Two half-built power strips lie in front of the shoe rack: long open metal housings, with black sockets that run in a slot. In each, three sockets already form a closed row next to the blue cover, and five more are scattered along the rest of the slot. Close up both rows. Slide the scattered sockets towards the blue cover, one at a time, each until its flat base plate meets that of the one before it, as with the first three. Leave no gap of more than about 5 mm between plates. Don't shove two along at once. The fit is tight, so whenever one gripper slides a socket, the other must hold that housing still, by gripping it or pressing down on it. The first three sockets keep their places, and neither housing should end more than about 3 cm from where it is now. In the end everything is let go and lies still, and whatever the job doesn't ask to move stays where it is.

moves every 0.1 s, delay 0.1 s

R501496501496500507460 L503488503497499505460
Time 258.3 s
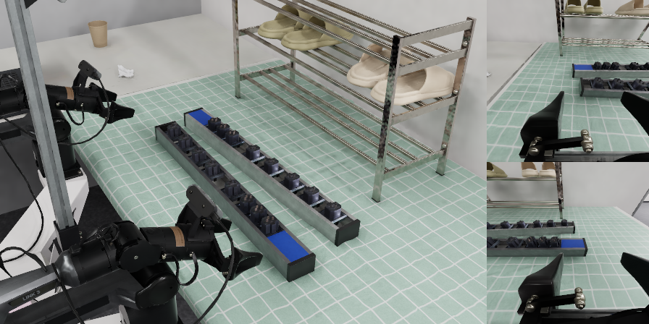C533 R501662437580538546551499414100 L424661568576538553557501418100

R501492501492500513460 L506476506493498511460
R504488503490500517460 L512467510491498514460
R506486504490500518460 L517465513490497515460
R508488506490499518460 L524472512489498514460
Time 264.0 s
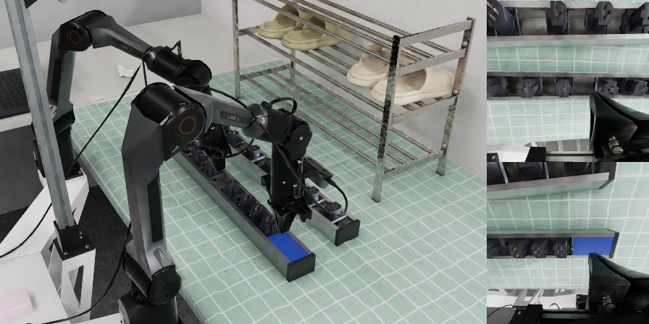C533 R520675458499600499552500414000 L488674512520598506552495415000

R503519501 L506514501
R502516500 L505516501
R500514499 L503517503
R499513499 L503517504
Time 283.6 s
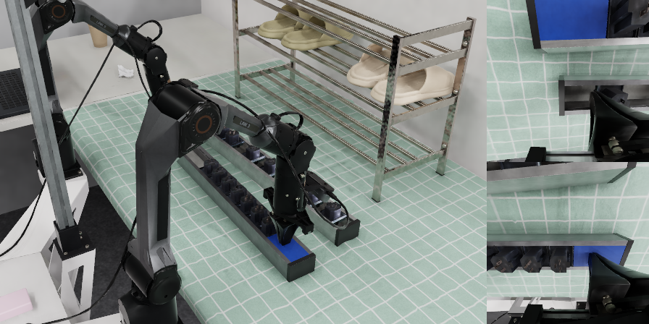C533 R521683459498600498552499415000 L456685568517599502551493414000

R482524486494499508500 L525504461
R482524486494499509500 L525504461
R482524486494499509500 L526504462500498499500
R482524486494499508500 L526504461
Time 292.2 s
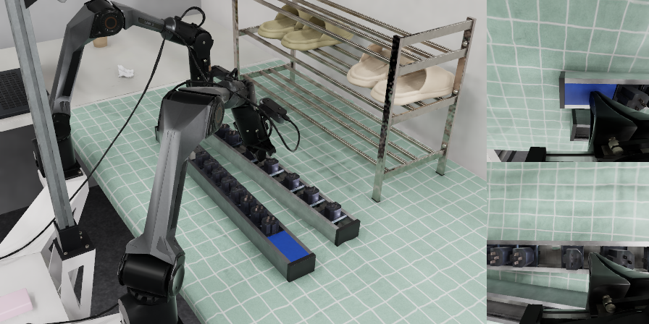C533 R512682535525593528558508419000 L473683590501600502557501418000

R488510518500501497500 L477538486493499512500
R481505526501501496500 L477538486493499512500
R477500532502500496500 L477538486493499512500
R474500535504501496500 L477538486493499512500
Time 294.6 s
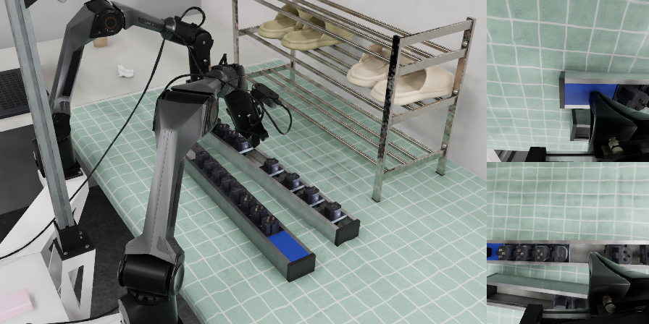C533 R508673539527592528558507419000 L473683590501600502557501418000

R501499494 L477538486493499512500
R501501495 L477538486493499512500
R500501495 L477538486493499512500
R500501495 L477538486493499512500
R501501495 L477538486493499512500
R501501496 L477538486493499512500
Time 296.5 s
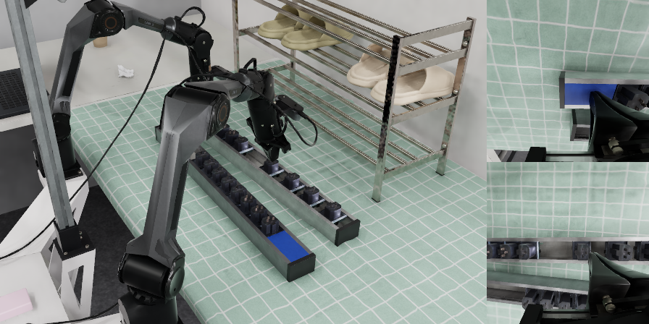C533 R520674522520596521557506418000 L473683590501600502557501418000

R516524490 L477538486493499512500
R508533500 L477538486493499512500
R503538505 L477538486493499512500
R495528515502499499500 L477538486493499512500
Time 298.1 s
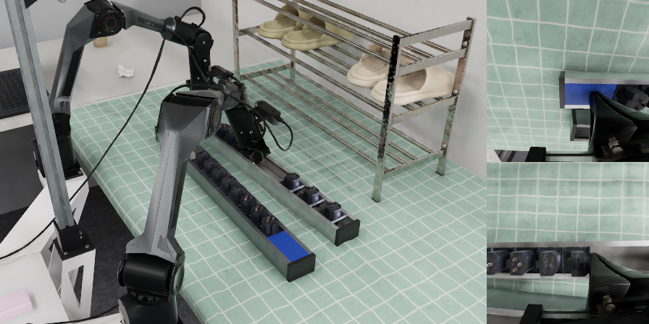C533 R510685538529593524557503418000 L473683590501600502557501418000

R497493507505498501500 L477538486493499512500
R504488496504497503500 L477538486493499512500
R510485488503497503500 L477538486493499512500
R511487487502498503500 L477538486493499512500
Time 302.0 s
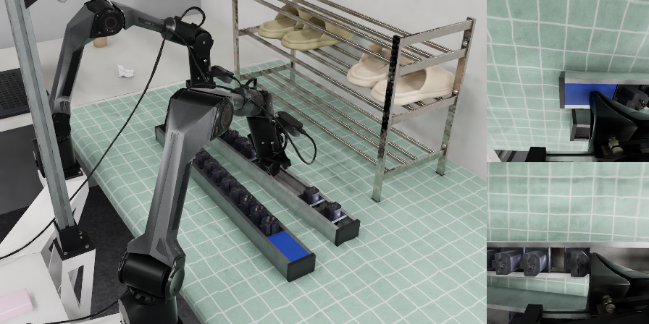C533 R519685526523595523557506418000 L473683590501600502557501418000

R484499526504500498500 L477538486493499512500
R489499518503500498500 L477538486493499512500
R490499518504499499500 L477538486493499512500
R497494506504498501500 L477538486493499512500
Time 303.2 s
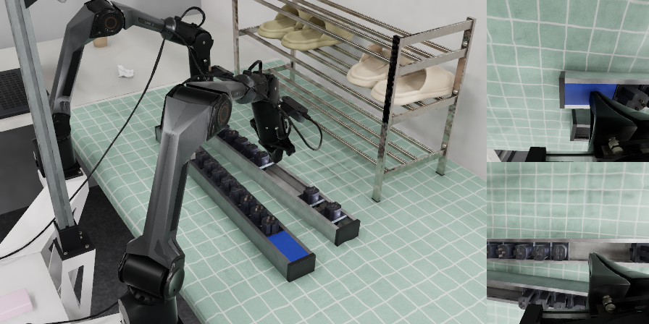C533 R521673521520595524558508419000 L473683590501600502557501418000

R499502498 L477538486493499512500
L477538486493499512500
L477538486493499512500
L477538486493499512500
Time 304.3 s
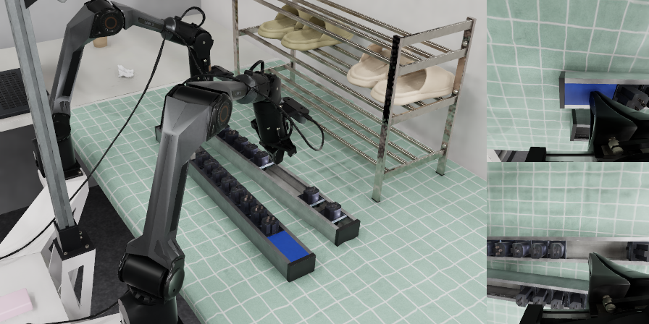C533 R522673518519596522558508419000 L473683590501600502557501418000

R526501468 L477538486493499512500
R526501468499500502500 L477538486493499512500
R523501469 L477538486493499512500
R524500469499499502500 L477538486493499512500
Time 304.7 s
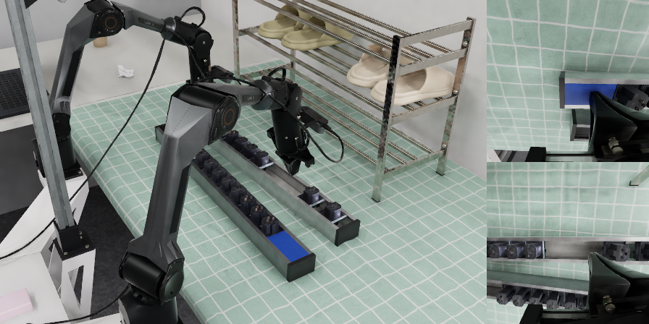C533 R530674507516597520557507418000 L473683590501600502557501418000

R524500468 L477538486493499512500
R523500470 L477538486493499512500
R522501469499499501500 L477538486493499512500
R523501470 L477538486493499512500
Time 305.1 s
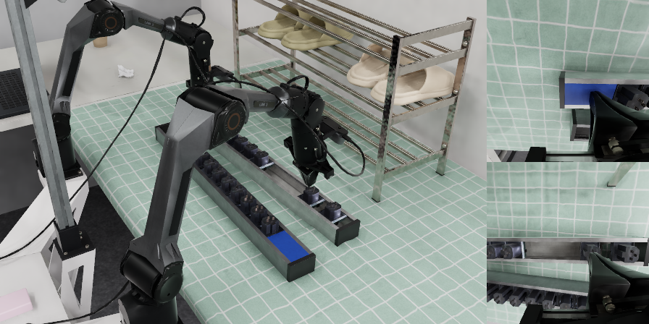C533 R539674497515597520557508418000 L473683590501600502557501418000

R518513477 L477538486493499512500
R513525485 L477538486493499512500
R506534496 L477538486493499512500
R504539503 L477538486493499512500
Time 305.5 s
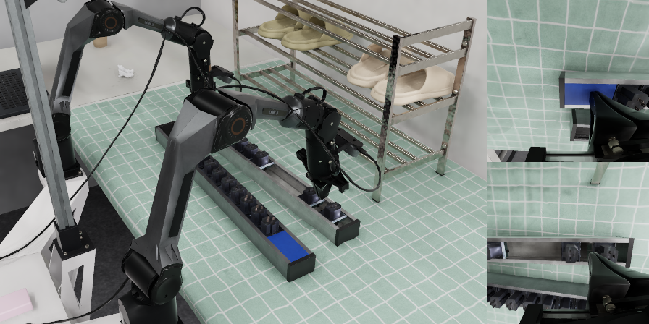C533 R544677489514597519558508419000 L473683590501600502557501418000

R495529514 L477538486493499512500
R488516523 L477538486493499512500
R480507533501500499500 L477538486493499512500
R476504539502501498500 L477538486493499512500
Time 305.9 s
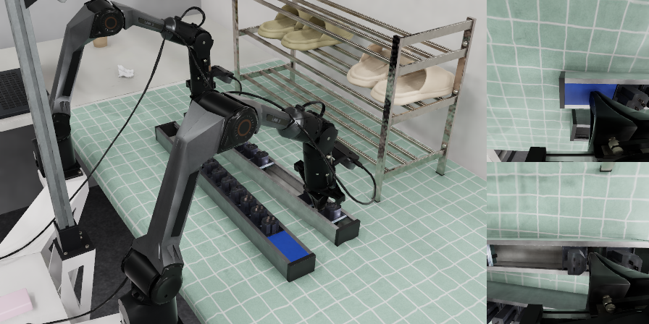C533 R542685493514597519558508419000 L473683590501600502557501418000

R475503541 L477538486493499512500
R472503546503500498500 L477538486493499512500
R471503547503499498500 L477538486493499512500
R471503546503499498500 L477538486493499512500
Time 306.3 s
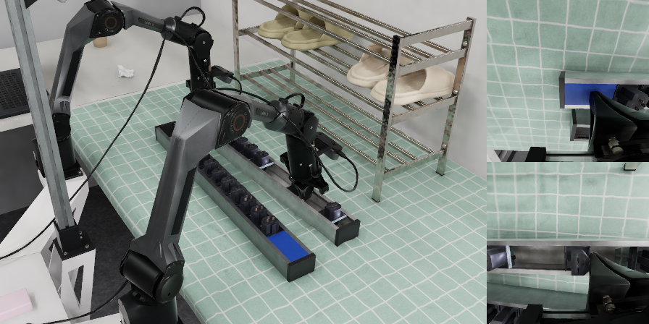C533 R536685501516597519557507418000 L473683590501600502557501418000

R471503546503500497500 L477538486493499512500
R471502547503500497500 L477538486493499512500
R471502547504500497500 L477538486493499512500
R471502547504500497500 L477538486493499512500
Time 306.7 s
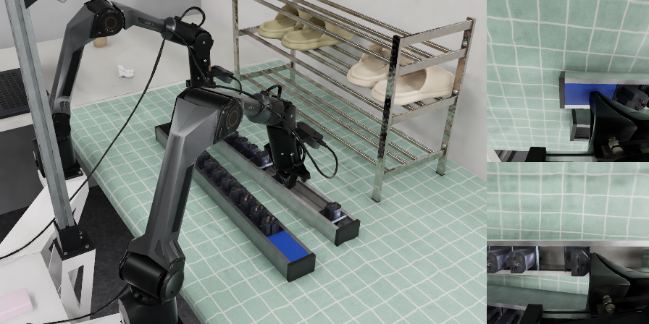C533 R528685513519596520557506418000 L473683590501600502557501418000

R477501537504500498500 L477538486493499512500
R483500529503500498500 L477538486493499512500
R489501520 L477538486493499512500
R492501516 L477538486493499512500
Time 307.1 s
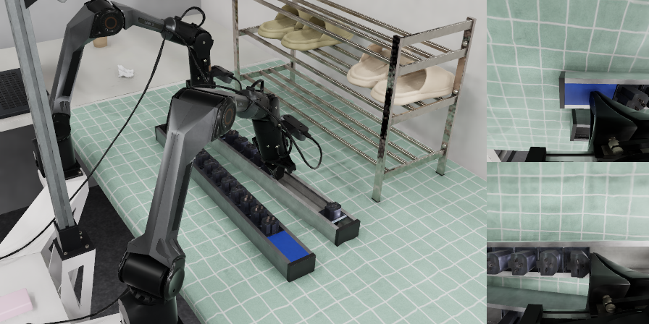C533 R522685521521595521557506418000 L473683590501600502557501418000

R499495504502498500500 L477538486493499512500
R506489493502498501500 L477538486493499512500
R511486485501498502500 L477538486493499512500
R513486482 L477538486493499512500
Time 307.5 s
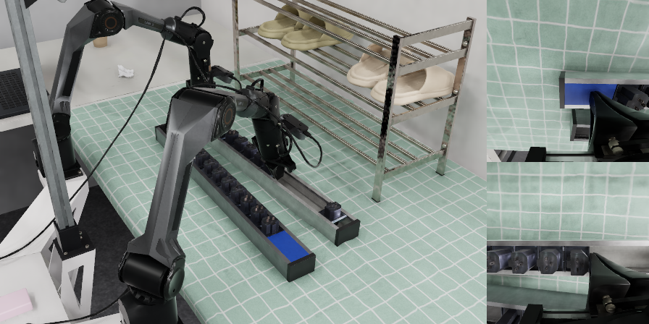C533 R523684520521595522557506418000 L473683590501600502557501418000

R512476477499499503500 L477538486493499512500
R509466473498499503500 L477538486493499512500
R504472480498499503500 L477538486493499512500
R502483491 L477538486493499512500
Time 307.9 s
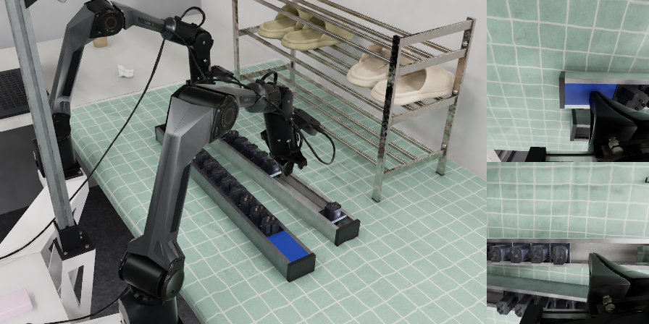C533 R527676513518596521558507419000 L473683590501600502557501418000

R500493500 L477538486493499512500
R500497503 L477538486493499512500
R500497503 L477538486493499512500
R501497503 L477538486493499512500
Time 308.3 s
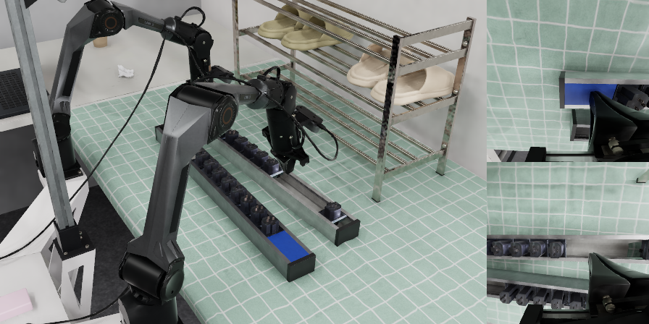C533 R527674511516597520558507419000 L473683590501600502557501418000

R500497503 L477538486493499512500
R500498502 L477538486493499512500
L477538486493499512500
L477538486493499512500
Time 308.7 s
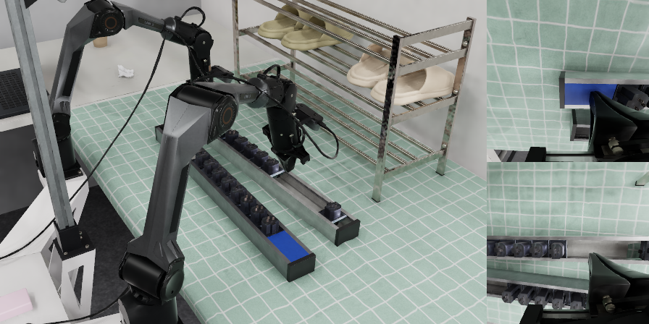C533 R527673511517596521558508419000 L473683590501600502557501418000

L477538486493499512500
R508501488 L477538486493499512500
R517501476499500501500 L477538486493499512500
R525502467 L477538486493499512500
R528503463499501502500 L477538486493499512500
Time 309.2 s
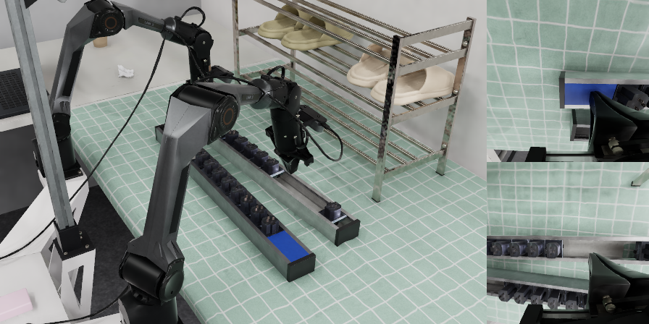C533 R530673508516596521558508419000 L473683590501600502557501418000

R527503462 L477538486493499512500
R525503463499500502500 L477538486493499512500
R525503462 L477538486493499512500
R525503462 L477538486493499512500
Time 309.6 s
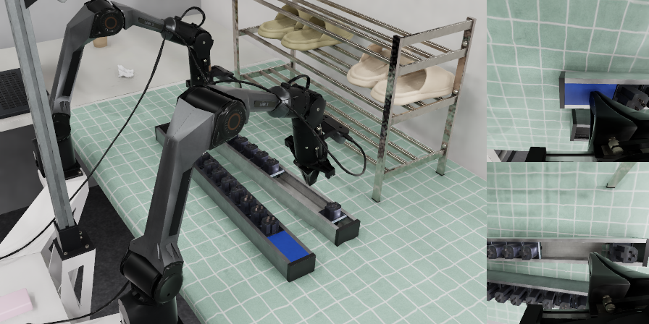C533 R539673497515597521557509419000 L473683590501600502557501418000

R524503462498499501500 L477538486493499512500
R524503461 L477538486493499512500
R524503461 L477538486493499512500
R523503462 L477538486493499512500
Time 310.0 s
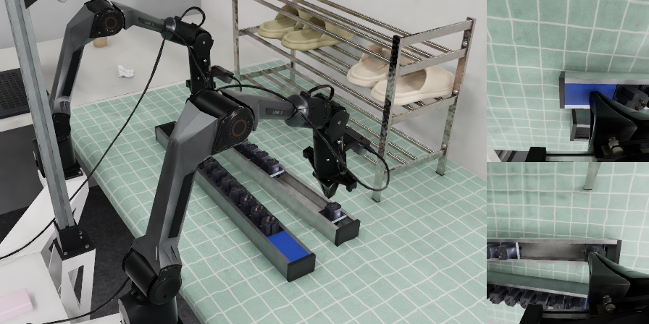C533 R548673485514597520558508419000 L473683590501600502557501418000

R518515472 L477538486493499512500
R513527483 L477538486493499512500
R506538493 L477538486493499512500
R502544498 L477538486493499512500
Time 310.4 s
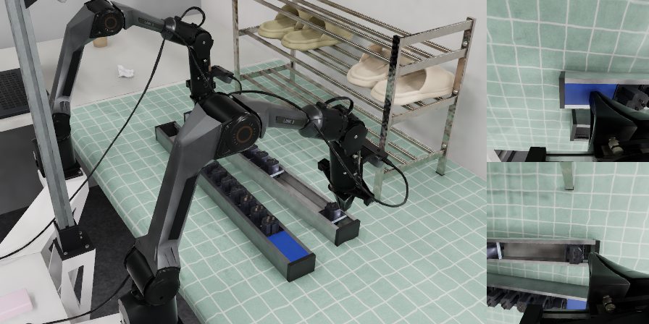C533 R554676477514597520558508419000 L473683590501600502557501418000

R493533509 L477538486493499512500
R486519518 L477538486493499512500
R479509529501501500500 L477538486493499512500
R474507534 L477538486493499512500
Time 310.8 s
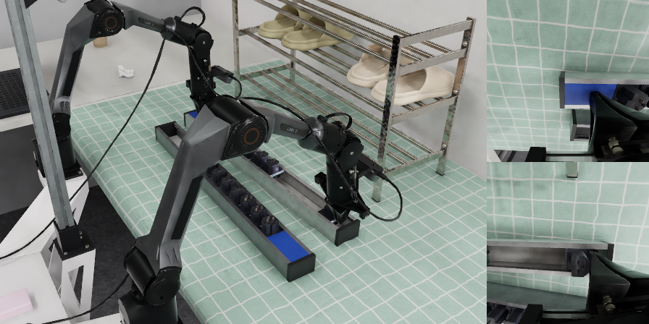C533 R553684480514597520559508419000 L473683590501600502557501418000

R471507536 L477538486493499512500
R469506538 L477538486493499512500
R468506538501501500500 L477538486493499512500
R470505537 L477538486493499512500
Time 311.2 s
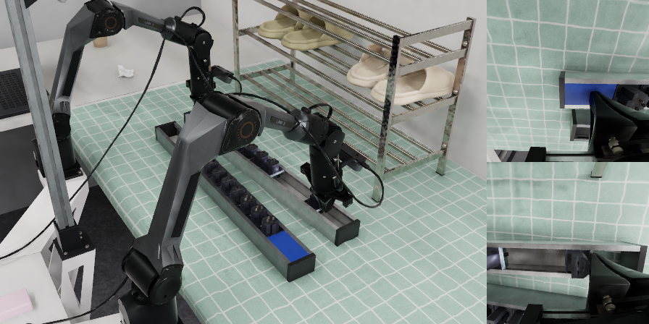C533 R546684490515597520558508419000 L473683590501600502557501418000

R470505538501501499500 L477538486493499512500
R470505539 L477538486493499512500
R471505539502500499500 L477538486493499512500
R471505540 L477538486493499512500
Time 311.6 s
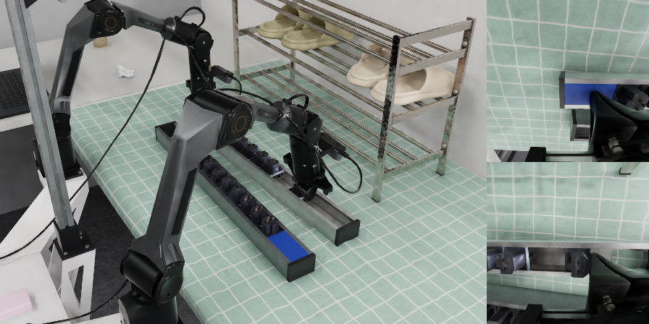C533 R537685500516597520558507419000 L473683590501600502557501418000

R471504541502500498500 L477538486493499512500
R472504539502501498500 L477538486493499512500
R478504530 L477538486493499512500
R484504521 L477538486493499512500
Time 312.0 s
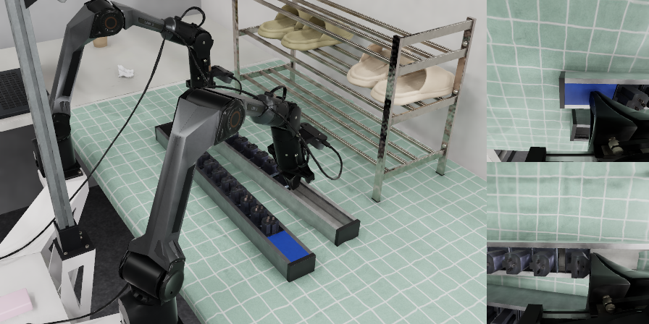C533 R530685511519596521558506419000 L473683590501600502557501418000

R490504513 L477538486493499512500
R491504512 L477538486493499512500
R498498500 L477538486493499512500
R504493490501499502500 L477538486493499512500
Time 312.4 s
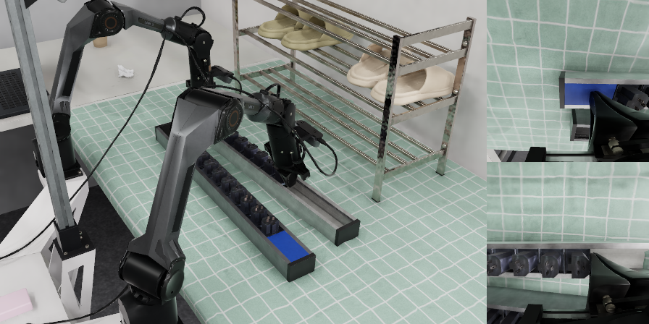C533 R529685513519596520557505418000 L473683590501600502557501418000

R509490483 L477538486493499512500
R511488479 L477538486493499512500
R509493481 L477538486493499512500
R500483486498500502500 L477538486493499512500
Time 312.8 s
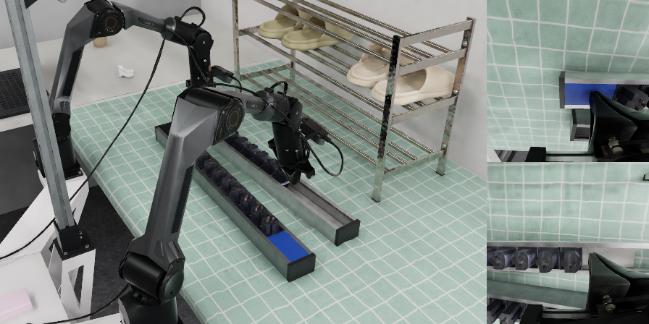C533 R531681510518596522558508419000 L473683590501600502557501418000

R493470490498500502500 L477538486493499512500
R493474493 L477538486493499512500
R497482497 L477538486493499512500
R499494500 L477538486493499512500
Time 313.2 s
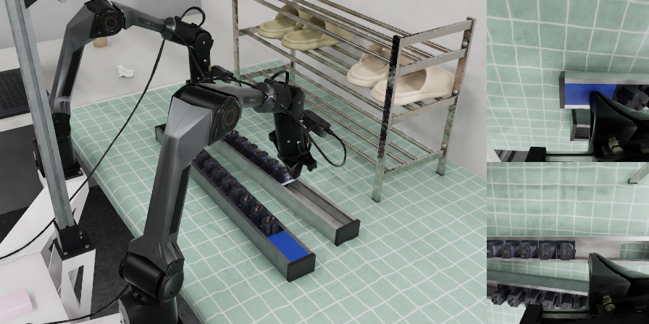C533 R530674507516597520558508419000 L473683590501600502557501418000

L477538486493499512500
L477538486493499512500
L477538486493499512500
L477538486493499512500
L477538486493499512500
R498494499500500500540 L484525490495499508500
R497488498500500500540 L492512494498499504500
R498489499501500499540 L491514494497499505500
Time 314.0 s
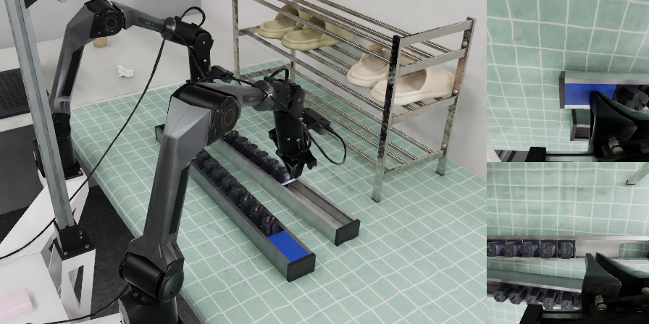C533 R530673507516597520558507419021 L473683590501600502557501418000

R498487499501500499540 L497504497499499501500
R498487499501500499540 L503492501501499498500
R498490499501500499540 L503493500
R498487498501500499523 L500480499501499497500
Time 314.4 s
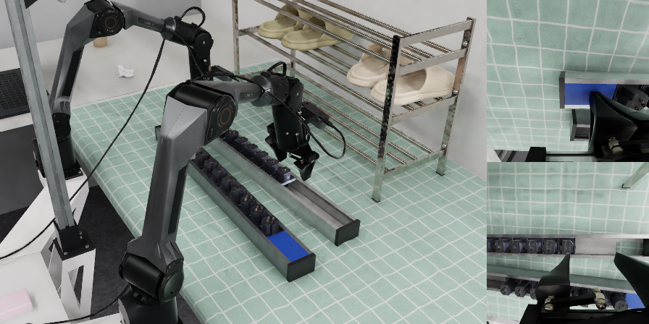C533 R529669506517596521558508419084 L473683590501600502557501418000

R496484497501500498508 L498466497502499496500
R494481496 L497455496503499495500
R496485497 L499464497503499496500
R496486495501501498500 L495465495504499495540
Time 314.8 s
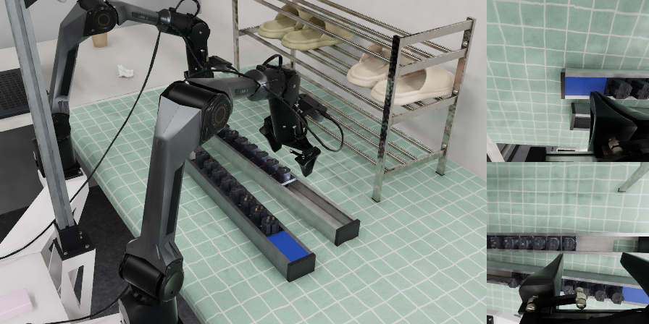C533 R528664506517596523558509419099 L473674590504600504557501418000

R496485494 L492467493504499494540
R495485493 L491466491504499494540
R495490493499500498500 L491472490503499495540
R491488490499500498500 L487471487504499494540
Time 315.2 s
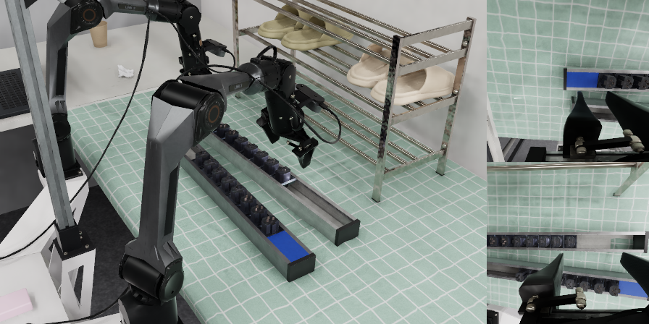C533 R526658505519595525558510419099 L471663590510599509558501419052

R488483488500500497500 L484466484505500493540
R490488489 L488474487504500495524
R495495493 L494485491502500497509
R499502495 L497497494
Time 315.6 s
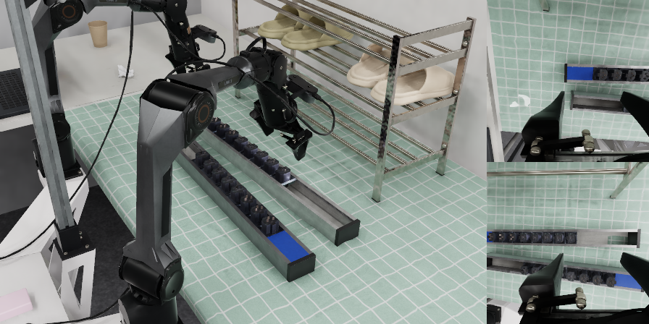C533 R523652503522594527559510420099 L467654587516598513558502419099

R500505496 L498501494
R501505496 L498500495
R501505496 L499499495
R501504497 L500499496
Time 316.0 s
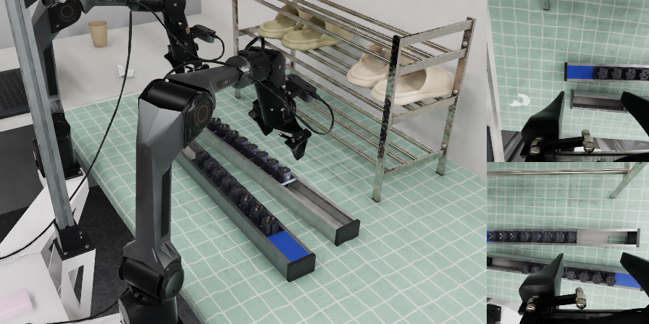C533 R523652503522594526559509420099 L466654586515598513558502419099

R500503498 L500499498
R500502499
hold
hold
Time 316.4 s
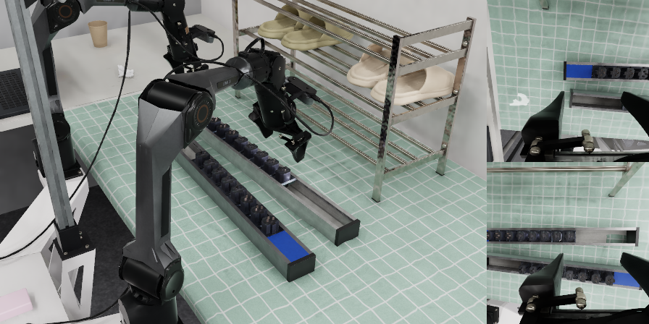C533 R523653502522594525559508419099 L466654585516598513558502419099

hold
hold
hold
hold
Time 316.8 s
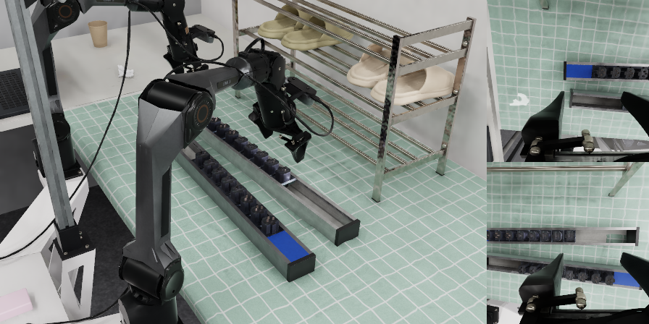C533 R522653502522594525559508419099 L466654585516598513558502419099

hold
hold
hold
hold
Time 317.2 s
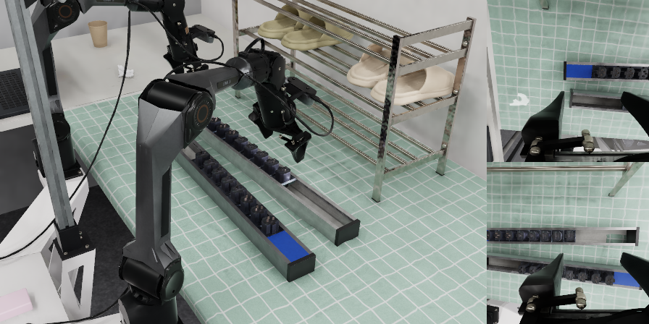C533 R522653502522594525559508419099 L466654585516598513558502419099

hold
hold
hold
hold
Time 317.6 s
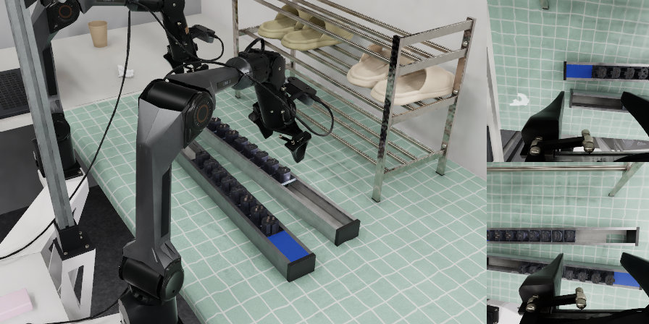C533 R522653502522594525559508419099 L466654585516598513558502419099

done
